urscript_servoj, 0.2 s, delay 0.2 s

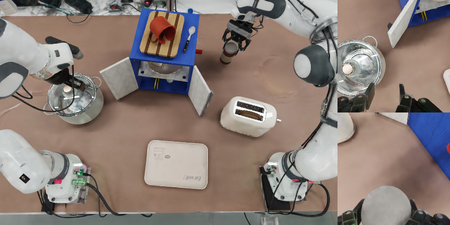R joints 16 38 -6 -84 24 103 -141, 603 -310 129, -34 27 -90, 59 81 2, 69. L joints -42 -56 5 -153 7 108 -14, 264 363 373, 16 -7 -98, -41 -91 0, 40. Camera -89 23 1036, 35 0 -94, -1 -100 0
servoj([0.2813, 0.6619, -0.1057, -1.4674, 0.4185, 1.8039, -2.4645]) # right
rq_move(49) # right
servoj([-0.7260, -0.9711, 0.0840, -2.6674, 0.1257, 1.8865, -0.2469]) # left
rq_move(133) # left

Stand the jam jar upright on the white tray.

servoj([0.2871, 0.6534, -0.1137, -1.4544, 0.4009, 1.7783, -2.4363]) # right
rq_move(171) # right
rq_move(135) # left
